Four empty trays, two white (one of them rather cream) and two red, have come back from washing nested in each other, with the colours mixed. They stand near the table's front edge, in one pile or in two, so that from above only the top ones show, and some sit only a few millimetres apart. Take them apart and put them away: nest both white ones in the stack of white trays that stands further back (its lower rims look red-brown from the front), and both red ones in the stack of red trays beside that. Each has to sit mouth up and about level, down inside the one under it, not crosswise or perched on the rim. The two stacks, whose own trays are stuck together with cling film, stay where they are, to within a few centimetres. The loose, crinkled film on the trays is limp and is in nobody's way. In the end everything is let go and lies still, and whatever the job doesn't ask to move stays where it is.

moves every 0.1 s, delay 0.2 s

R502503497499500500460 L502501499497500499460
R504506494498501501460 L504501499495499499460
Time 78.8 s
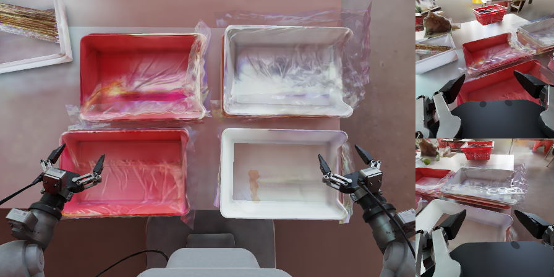C588 R586688247477559577596503527101e574647102 L423684253522560577596501471100e425640102

R507510490497502502460e515481491 L510500499490499498460
R509513488496502503463e520476489 L516500498486499497464e434466514
R509517484494501503475 L524499498483499496476e388423531
R510516484494502504486 L532511487477500496487e382409556
R511515485493503504500e516482495 L538514483473500496500e398419581
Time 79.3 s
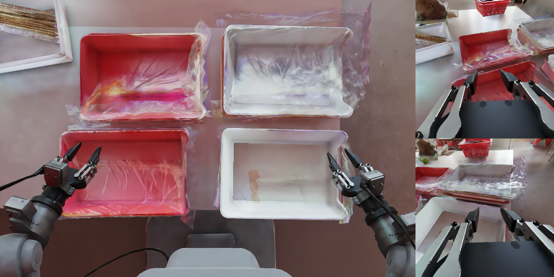C588 R589692243476562575597508524039e580640099 L428685253523571566597490476039e406631112

R511514486493503504500e521479495 L542513483472500496500e418441595
R510516484492503504500 L548512483472500496500e436457608
R511517484491504504500 L552512483472500496500e451461619
R512516484491503504500e519483499 L559512482474500496500e467455632
R513515484492503505500e524478499 L561513483478499497500e489448639
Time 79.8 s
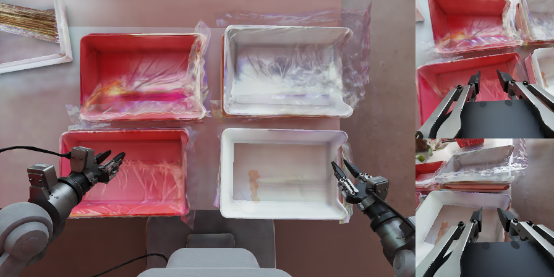C588 R593698237475568569597517518036e585634097 L444691247529588537596474486036e373605144

R513517482492503504500 L560514484487501499500
R512517483492504504500 L554514485494501501500
R511515485493503504500e519480501 L559514482497502501500
R511514486494502503500e524474502 L562513479498502500500
R510516484495501502500 L563512479
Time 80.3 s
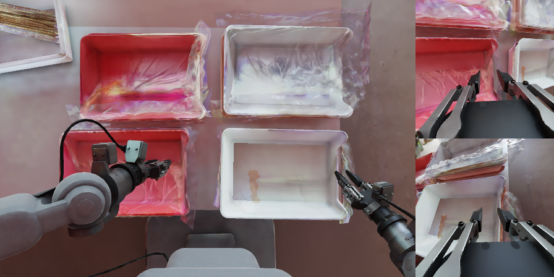C588 R598705229473574561596528509036e592628097 L474698240533593514595467497036e373586205

R509514485496502503500 L563512480
R508512488497502502500e516479502 L556511484e557535555
R507510490e520474504 L549509487e550535539
R503509490 L535506491
R502507492 L525504494
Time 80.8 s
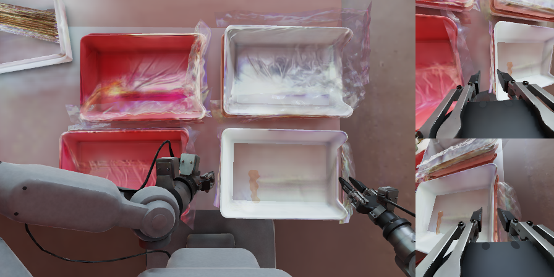C588 R603711224471577558595532505036e600619098 L503704231532594512595468496036e400594242

R501503497e509490503 L511503498
R501502498e509491503 L504501500
R500502498
R500502499
hold
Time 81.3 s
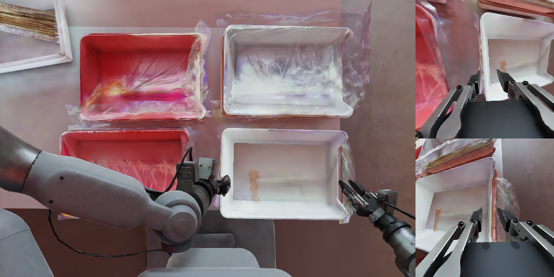C588 R604713222471577557595532505036e604614099 L512705229533594512594467495036e411601249

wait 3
R499506504499502498500 L501508501500500503500
R498512508499503495500 L502515503500500506500
R492515513499503496500e510506509 L505521503500500506500
R490518514499502497500e516505513 L506523504500499505500
R491515511 L504520503500500503500
R493510508 L503515502
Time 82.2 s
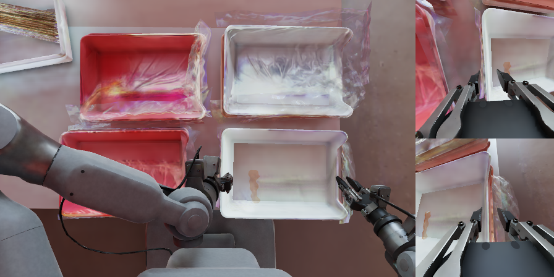C588 R603720226480580556597525499036e606616101 L513712231526596512597475496036e418603252

R499505505 L501508501
R499502502e507496504 L501503499
Re506494503
R499501498
hold
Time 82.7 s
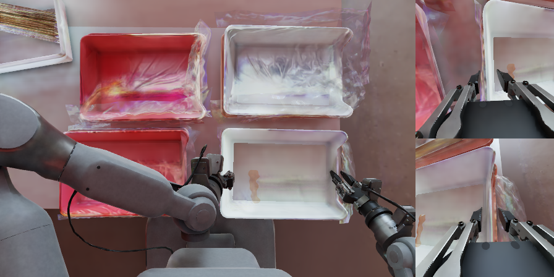C588 R602722228479580556597525500036e610618104 L513716231525596512597476496036e421606253

hold
hold
R500500500500500500465 L500500500500500500464
R500500500500500500465 L500500500500500500464
R500500500500500500476 L500500500500500500476
R499500500500500500493e505494502 L501500500500500500492
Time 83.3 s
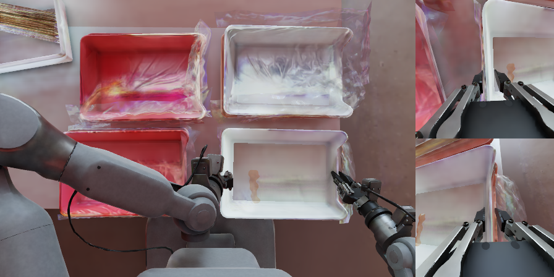C588 R602722228479580556597525500017e610617104 L513716231525596512597476496017e422606253

R499500500500500500493e505494502 L501500500500500500492
R499500500500500500493 L500500500500500500492
hold
hold
R499493500 L500493500
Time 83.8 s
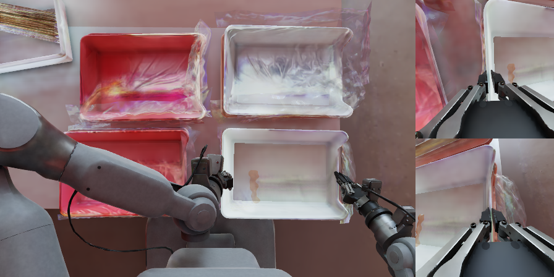C588 R602722228480580556597525499008e611615105 L513716231524596512597476496009e421606253

R499486501 L500486501
R499472506 L501472506
R500462511e509475501 L502462510
R501450524e517475509 L502452524e477482491
R500445534 L502446534e471485487
R501448549502499499493 L503450548
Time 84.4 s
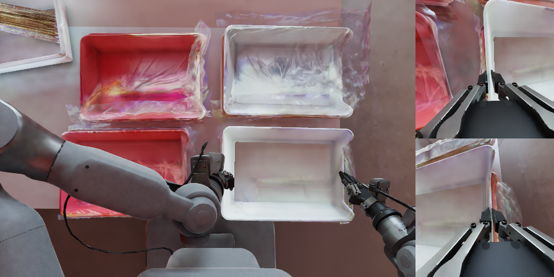C588 R602712229479581555597526498008e613611105 L513705233524597511597477496009e419600252

R502454559503499499493e535503538 L504456557
R502464567503499499493e545498554 L504466566e485499491
R502473567 L503473568e490509494
R503484568 L504485568
R503490570e537481576 L504491570
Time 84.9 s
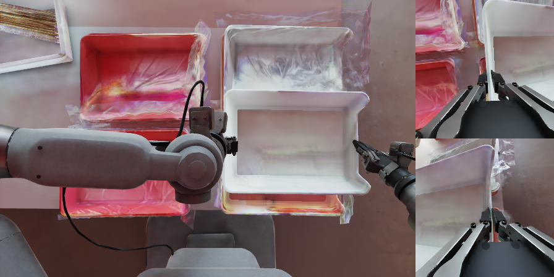C588 R602692254479581555597526498008e628608123 L513685257523597511597477495009e409595248

R503501569e531471581 L504501570
R503508568 L504507569e514515507
R503522561 L504520563e517523508
R503530557 L504530558
R503536540 L504535542
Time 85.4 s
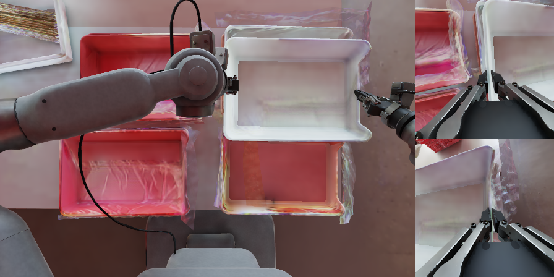C588 R603692288479580556597525499008e643600160 L514685291524596512597477495009e413599250

R502537528 L503535529
R501532514 L502529514
R500525508 L502523508
R500519504 L502517504
R500517502 L502516502e505498502
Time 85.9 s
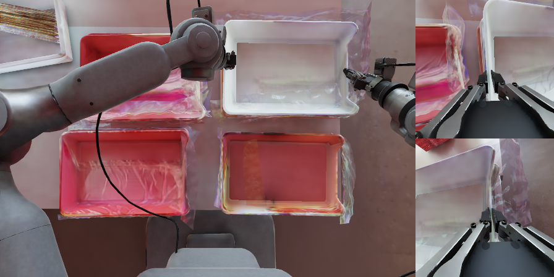C588 R604708304479580556597525499008e642592190 L515702308524596512597476496009e420607252

R499510501 L502508501e503495502
R498503502
R498499503 L500497502
R498498503 L500497502
R498498503 L500497502
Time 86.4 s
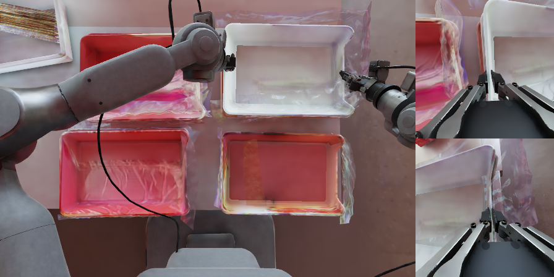C588 R605713304480581556597525499008e641592194 L516707308524596512597476496009e422608253

R498498503 L500498501
R498499502
R499499502
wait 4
R500497499500500500528 L501497499500500500527
R500495497500500500528 L500495498500500500527
R503488491500500500523 L497489494500500499523
R506483485500500500507 L492487490500499500507
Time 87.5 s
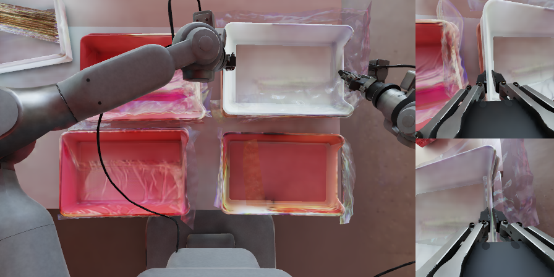C588 R604712304479580556597525499020e641592193 L516706308525596512597476496021e421607253

R510475474 L490485476
R510469464499499501500 L491485461500501500500
R508470452 L492491448500502499500
R507472447500499502500 L493497443500501498500
R503484439499499503500 L494503438
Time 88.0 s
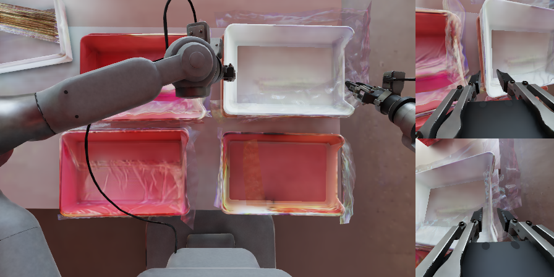C588 R607702291478581554597526501035e643595171 L514698297526596513596474497035e413604250

R503490440499499502500 L493509436498501499500e482497489
R502503436498499502500 L495512436e486496491
R501511436498499502500e479486448 L494512438499502499500
R500521435497500502500e482473459 L496514438
R500527435496499501500 L496517437499501499500
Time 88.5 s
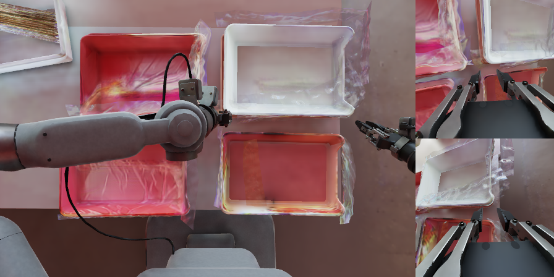C588 R609696261473581552595530504035e636606134 L512699269530594513595470497035e404604244

R499533436496499501500 L496519437e503501502
R497537440497500501500 L496521437498501499500e509498507
R495538448497501501500e491487487 L497521446
R495538455497501501500e495493493 L497522452
R498531471 L498520467e520502512
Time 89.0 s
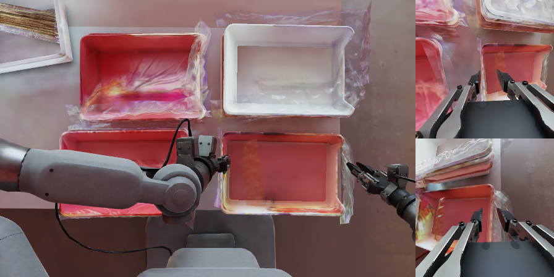C588 R607709233470582549595532505035e628597119 L512706241534593514594467496035e404606244

R499525483 L499518478e521494514
R500513494 L497511494
R501506496 L496507498
R503503498 L496503501
R503502498 L497503501
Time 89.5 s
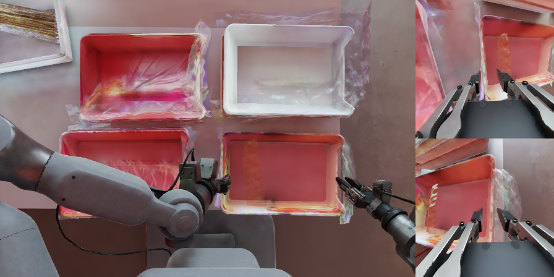C588 R605720223469582547594533504035e627596118 L513712229534593512594467495035e411607248

R503502498 L498502500
R503503498 L498501500
R502502498
R502501499
hold
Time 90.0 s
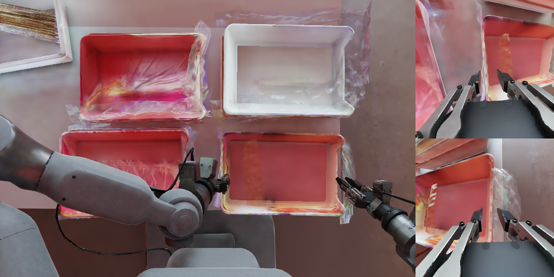C588 R605720223469583547594533504035e627596118 L512713229533594512594467495035e412608248

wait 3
R499505503500501497500 L501506500500500503500
R498511505499503495500 L502513501500499506500
R491514508499502496500 L505518503500499505500
R489515511500501496500 L506519504500500504500e527503511
R491512509 L504517503e521500509
R492509506 L504512504
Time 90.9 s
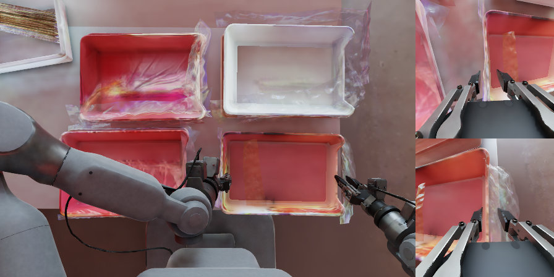C588 R606725225478585547597525500035e628599120 L512718230527596512596474496035e418610251

R497505503 L502506503
R499502501 L502503500
hold
hold
hold
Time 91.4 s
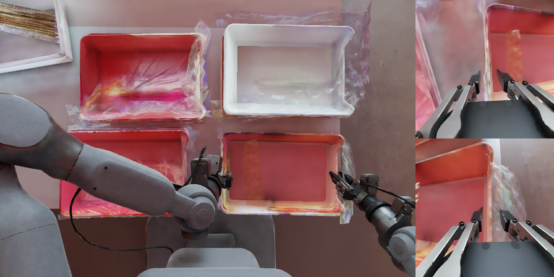C588 R604729227478585548597525500035e630601123 L513722231525596513597475496035e423610253

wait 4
R500500500500500500466 L500500500500500500465
R500500500500500500466 L500500500500500500465
R500500500500500500476 L500500500500500500476
R499500500500500501494 L500499500500500500493
R499500500500500501493 L500499500500500500493
R499500500500500500493 L500500500500500500493
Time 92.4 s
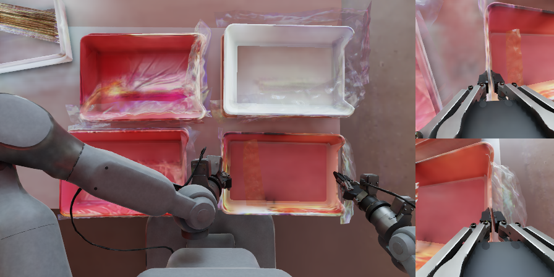C588 R604729227479585548597524500008e630601123 L513722231525596513597475496008e423610253

hold
hold
hold
hold
R499493500 L500493501
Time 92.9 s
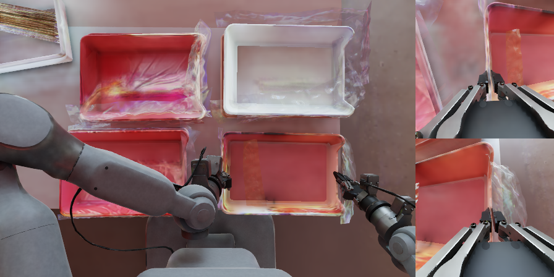C588 R604729227479585548597525500008e630601123 L513722230525596513597475496008e423610253

R499486501 L500486501
R499472504 L501472504
R499462505 L501462506
R496449514 L498449514
R492442521 L494441521
R484442532 L486442532e454477477
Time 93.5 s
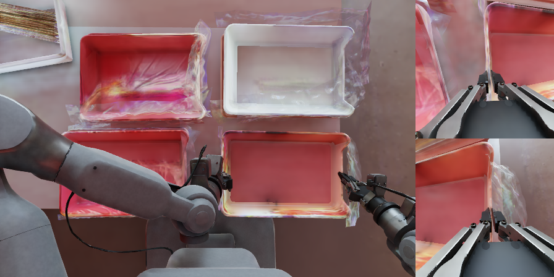C588 R603717228478586546597525499008e628598119 L513711231524596511597476496008e419603252

R477446537e510494514 L479446537e447487469
R468456542e522496532 L469457540
R461464544501498500493 L463465542
R455473543 L457474542501498500493e453496455
R452477545 L454479543e458503454
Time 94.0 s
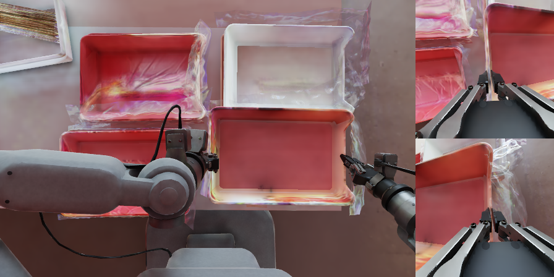C588 R590692245478586546597526498008e632596128 L499685248525596511597476495008e395592237

R448485542e527497579 L450487540
R446489540501498499493e521493588 L448491538
R445493538 L447495537500498499493
R445496538501497500493 L446498536
R444501536 L445502534500497500493
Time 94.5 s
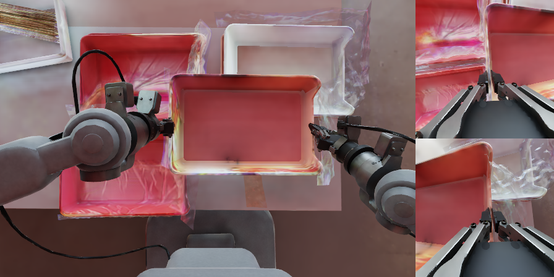C588 R567686264478586546597525499008e643596162 L476679266524596512597476496008e378591217

R444503536 L445504533
R443506534 L445506532
R443508534 L445509531
R443512533501498500493 L445513529
R440512533 L440513530499499499493e525412515
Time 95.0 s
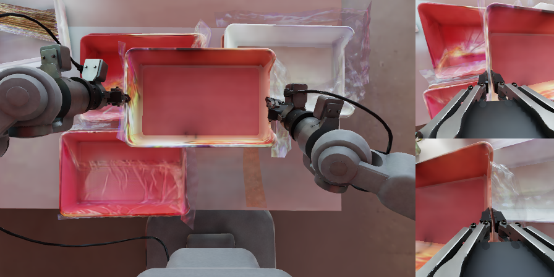C588 R540688282478586546597525501008e635594207 L449681283523596513597477498008e372589205

R435514530501497502493 L433517530e530425521
R431514530501497503493 L428519530e529447524
R434520528501498503493e444509547 L432524527e520480523
R442527527e443509540 L443531524
R459531521 L460535517
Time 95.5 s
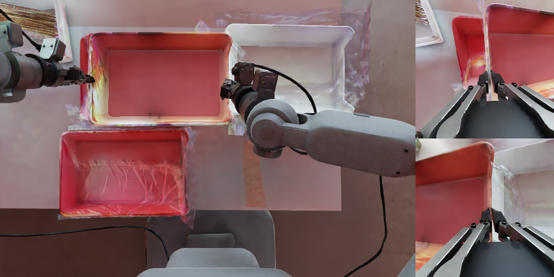C588 R513698296478586546597524502008e613600237 L422690297525596513597475498008e381566212

R470531517 L471534512
R483526512 L485527508e516504525
R489521508e480499509 L492522505e519498524
R494517504e483493508 L496518502
R496513504 L498517500
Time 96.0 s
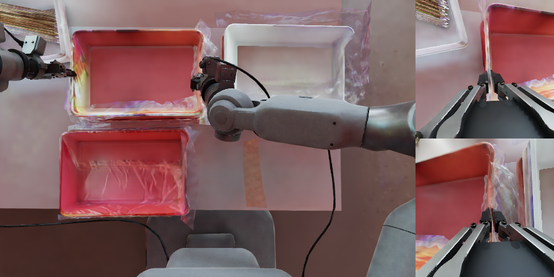C588 R496714304477586546597525502008e594606249 L405706305524596513597476499008e386570223

R498506504 L501510500
R498501503 L500504500e507497506
R497498503 Le506495505
R497499502
R497499502
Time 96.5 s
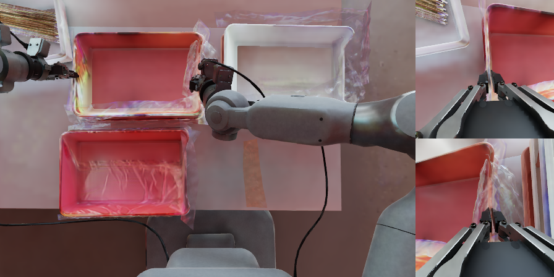C588 R496718304477586546597524503008e590605251 L405710305524596513597475500008e389571227

R497498501
R498498501
R498498501
R498499501
R499499501
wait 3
R500496499500499501528 L501497499500499500528
R501493497500499501528 L500495498500499500528
R505486489498500500523 L497488491501500500523
R510483483497500499507e508477499 L489484484501500500507e501478490
R511475469495499499500e515472495 L486482468e497472480
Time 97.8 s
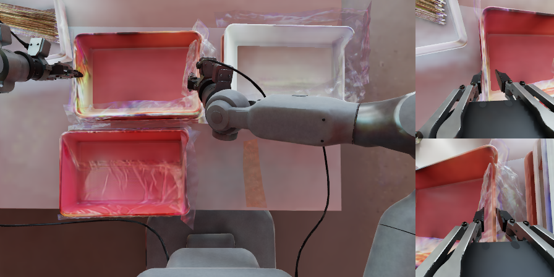C588 R494713303474585546596527504034e592602250 L405708304525596513597475500034e389568225

R513470458494498499500 L483483455499500500500
R509474443492498500500 L484487443499500498500
R504479435491497501500 L486489441
R500489429490497501500e520505489 L489492439501500497500e489479457
R499496429490497501500e516513491 L490494439e496477464
